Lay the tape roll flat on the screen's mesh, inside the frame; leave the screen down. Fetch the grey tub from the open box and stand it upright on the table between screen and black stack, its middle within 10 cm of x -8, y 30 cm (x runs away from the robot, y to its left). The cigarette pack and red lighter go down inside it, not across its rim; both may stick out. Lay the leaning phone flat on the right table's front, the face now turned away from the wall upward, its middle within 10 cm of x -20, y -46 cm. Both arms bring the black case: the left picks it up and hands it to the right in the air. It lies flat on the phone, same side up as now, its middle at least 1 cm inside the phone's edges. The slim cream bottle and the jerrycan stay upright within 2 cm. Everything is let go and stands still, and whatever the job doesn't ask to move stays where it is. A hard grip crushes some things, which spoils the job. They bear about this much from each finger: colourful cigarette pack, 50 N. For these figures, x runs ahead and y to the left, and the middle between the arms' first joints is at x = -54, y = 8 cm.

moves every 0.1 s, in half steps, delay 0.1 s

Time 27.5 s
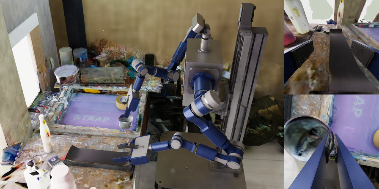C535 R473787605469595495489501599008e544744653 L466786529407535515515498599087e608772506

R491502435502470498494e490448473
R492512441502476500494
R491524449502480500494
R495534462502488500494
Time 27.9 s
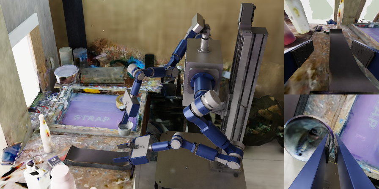C535 R471789592471595491469500595008e542735649 L466786529407535515515498599087e608772506

R496536474
R497534480500498500494
R498526486
R499522490
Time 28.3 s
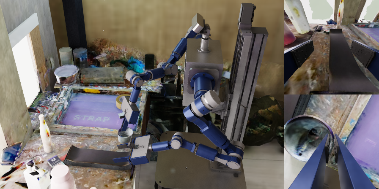C535 R471796586472595490465500594008e540730648 L466786529407535515515498599087e608772506

R499520492
R499514494
R499512496
R497510496
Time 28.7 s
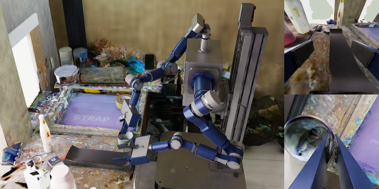C535 R470800585472595490465500594008e540728647 L466786529407535515515498599087e608772506

R497508496
R499508496
R500508498
R500506498
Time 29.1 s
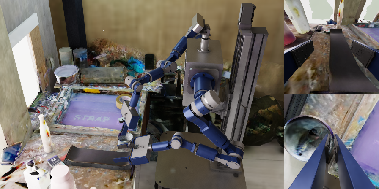C535 R470802584472595490465500594008e539725647 L466786529407535515515498599087e608772506

hold
hold
R500500500500500500520
R500502500500500500520
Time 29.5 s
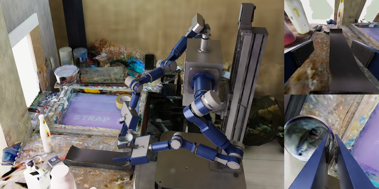C535 R470802584472595490465500594013e539725647 L466786529407535515515498599087e608772506

R500500500500500500509
hold
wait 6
R505472507 L480498503499502496500
R510444517 L460498506497506494500
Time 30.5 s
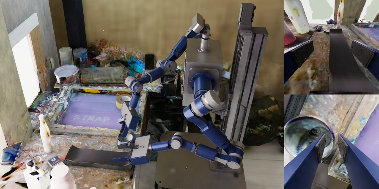C535 R470801584472595490466500594026e539726647 L465786529408536515515498599087e606773506

R512446516 L456494506497506496500
R512460531498506502508 L450496505497506492500
R512464545499510506508 L440496506497508490500
R515472552499510506512 L434492507495510493500
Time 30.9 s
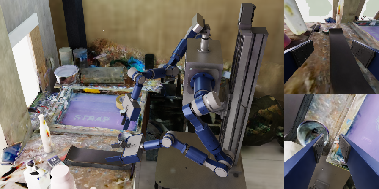C535 R472790589470595490468500595033e542735649 L455785531411541518519499598087e590777497

R514476555499510506509 L434494505495510493500e388496437
R514480557499512506512 L434494505495510491500e389486441
R514478555499512506509 L434494505495508491500
R514476557499512506512 L432494508497508490495
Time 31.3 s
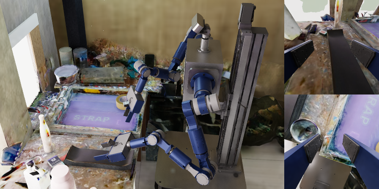C535 R475785600465593492475499597050e546746654 L442785532415548523526500597087e568776486

R512476557499512506509 L434496507497510490495
R512476557499512506511 L434496505495510491500
R512476557499514506509 L434498505495510491500
R514476557499514506512 L434500507495510491500
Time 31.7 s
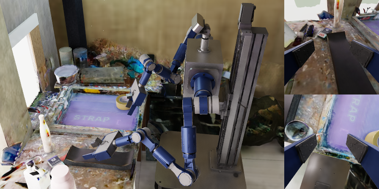C535 R478779612460591494484500599067e547752658 L428785533421555527533501595083e547770479

R514476557499512506509 L434500505497510490500
R512476557499512506511 L434500505497510490500
R512476555499512506509 L436502505495508491500
R506486531501506504500 L436502507495510491500
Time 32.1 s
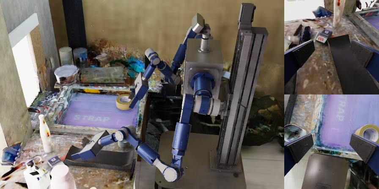C535 R481774624455589497494500600084e548756662 L415787534427562530539501592083e530761477

R501496510 L435504509496510488500
L434504507496510488500
L435504509496510488500
L441504508497508490500
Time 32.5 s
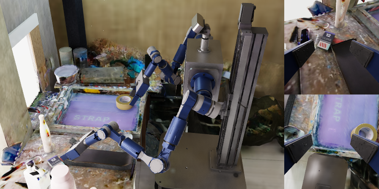C535 R481772627454589498495500600086e547757663 L403789535434568532546502589083e517753479

L451500509497508492500
L461500508499506494500
L477498505
L482500505499504496500
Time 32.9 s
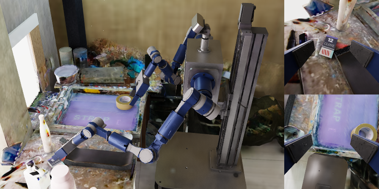C535 R481772627454589498495500600086e547757664 L392790536441573534551501586083e505744486

L480504503497504496500
L478498505500502498500
L484500504499502496500
L488500502
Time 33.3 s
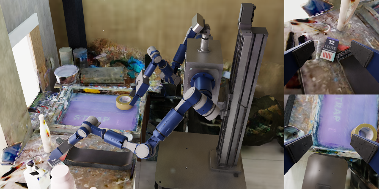C535 R481772627454589498495500600086e547757664 L388791536444575535553500585083e501741490

L490500501500502498500
L490502501
L490500503500502498500
L490502503
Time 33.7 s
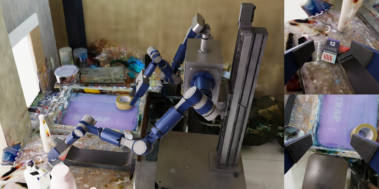C535 R481772627454589498495500600086e547757664 L386791536445576535554500584083e498739492

L492500503
hold
hold
hold
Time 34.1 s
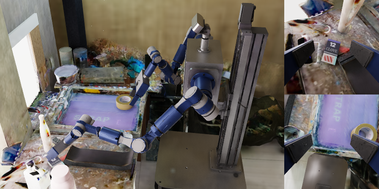C535 R481772627454589498495500600086e547757664 L385791537446576535554499584083e497738495

hold
L489522508500496502500
L480546517500492502500
L481552521502490502500
L482544519503492504500
L486534514500494502500
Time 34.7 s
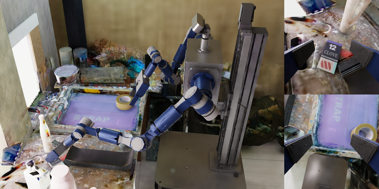C535 R481772627454589498495500600086e547757664 L381799540442575533549500587083e496740499

L493530509500496500504
L497526505
L496522503
L496516503
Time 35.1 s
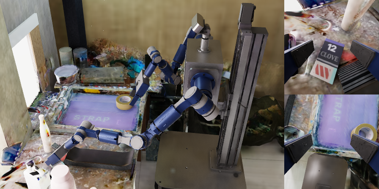C535 R481772627454589498495500600086e547757664 L380806541442575531547500588086e496741504

L498514502
L498508500
L498508502
L498508502
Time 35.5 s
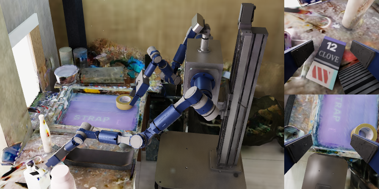C535 R481772627454589498495500600086e547757664 L379809542442575531547500588086e496742505

L500510500
L500510500
L500508500
hold
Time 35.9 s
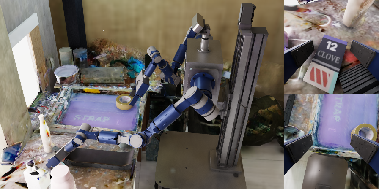C535 R481772627454589498495500600086e547757664 L379811542442575531547500588086e495742506

hold
hold
hold
L496500486500494502493
L492500473500490502493
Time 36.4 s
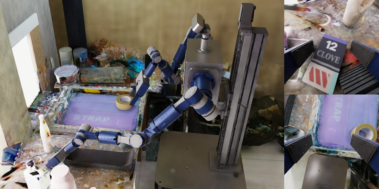C535 R481772627454589498495500600086e547757664 L379811542441575531547500588084e495742506

L491502467500490500485
L491500465500490500486
L495500480500494500493
L499500494
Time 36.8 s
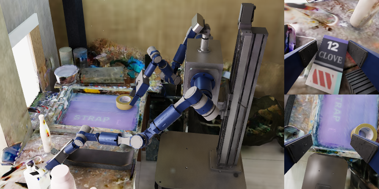C535 R481772627454589498495500600086e547757664 L378811537439574528541499591069e496742506

L500500500500500500485
L500500500500500500493
L500500500500500500485
L500502498500500500493
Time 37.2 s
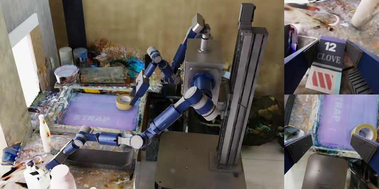C535 R481772627454589498495500600086e547757664 L377811537439574528541499591058e496742505

L500502500500500500485
L500500500500500500493
L500500500500500500486
L500500500500500500493
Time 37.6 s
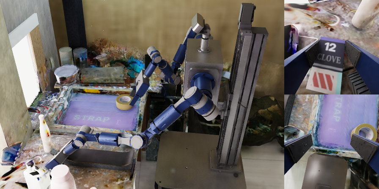C535 R481772627454589498495500600086e547757664 L377811536439574528541500591055e496742505

L502500500500500500493
L513496476500498500493
L524492454500496500490
L528498456498494498490
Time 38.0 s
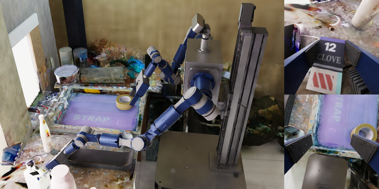C535 R481772627454589498495500600086e547757664 L378810535438574528540499592055e497743504

L526502472498494500490
L525502480500494500490
L525502480500494500490
L523502481500494500490
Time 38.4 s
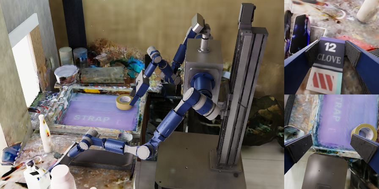C535 R481772627454589498495500600086e547757664 L384809528437574524535499594055e504749495

L526506482498494500490
L524506484
L524506486500496500490
L513504492
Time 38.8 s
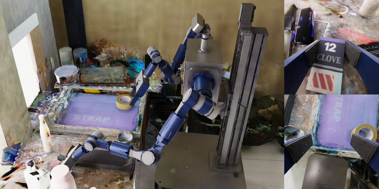C535 R481772627454589498495500600086e547757664 L389810525436574522532500595055e508753491

L506504497
L500500498500500500516
L500498498500500500516
L500498500500500500507
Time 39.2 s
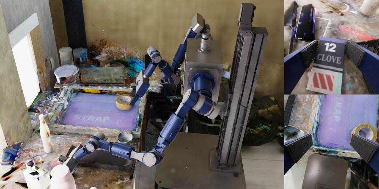C535 R481772627454589498495500600086e547757664 L390811524436574521531499595067e510754490

hold
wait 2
L510500497
L517500494500500502500
L521504493
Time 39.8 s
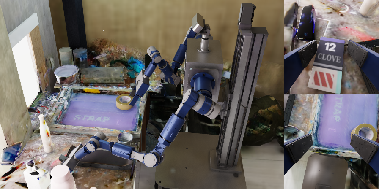C535 R481772627454589498495500600086e547757664 L391810524436574521531499595070e511754489

L521504493501500504500
L521500493
L523504491
L521502493500500502500
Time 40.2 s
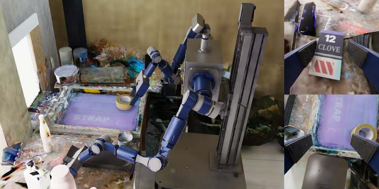C535 R481772627454589498495500600086e547757664 L395810522435572522531499595070e516757486

L521502493501500504500
L519502493
L517502494502500502500
L513502494
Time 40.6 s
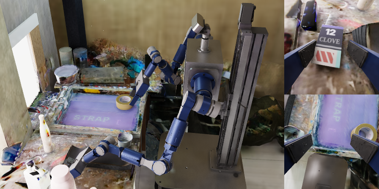C535 R481772627454589498495500600086e547757664 L400811521433571522531500595070e521759483

L508502497
L506500499
L508500497500500502500
L510502497
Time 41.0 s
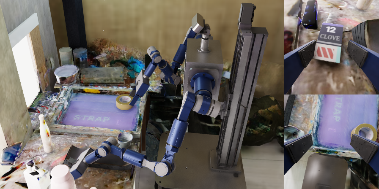C535 R481772627454589498495500600086e547757664 L401811520433570523531499595070e523760481

L512502496
L508500497
hold
hold
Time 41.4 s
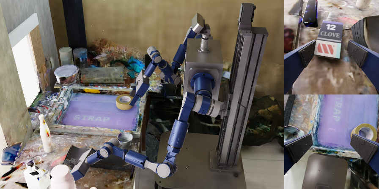C535 R481772627454589498495500600086e547757664 L403811520432570523531499595070e525760480

hold
hold
L500500500500500502493
L500500500500500502493
L500502500500500500485
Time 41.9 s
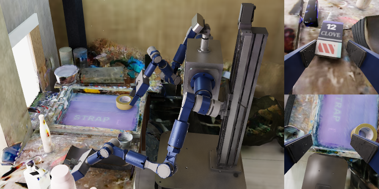C535 R481772627454589498495500600086e547757664 L403811519432570523531499595066e525761480

L500500500500500500485
L500500502500500500485
L500500500500500500488
L500500500500500500490
